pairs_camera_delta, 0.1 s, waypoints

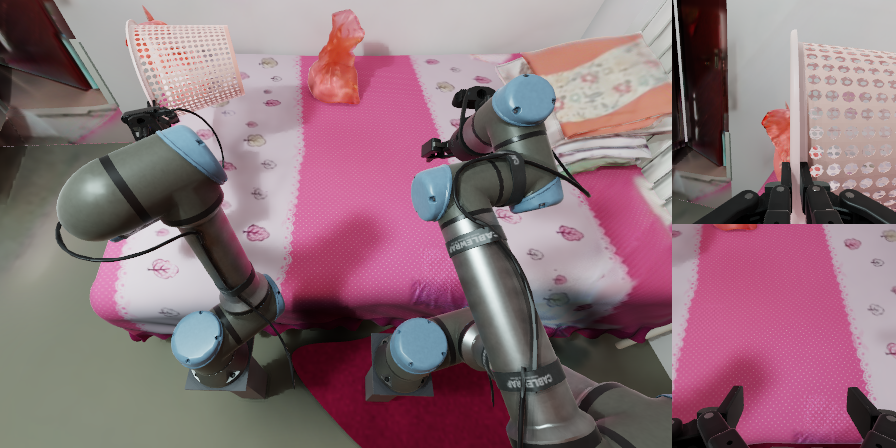R 262 -152 782, -2 7 100, 100 6 2, 88. L -526 -339 955, -33 -79 52, 94 -28 18, 10. Camera 1527, 3 -55 -83

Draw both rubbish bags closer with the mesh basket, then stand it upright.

L: position x=-11 y=-16 z=+5 rotation rx=+0.1 ry=-0.1 rz=+0.0 grip=-10
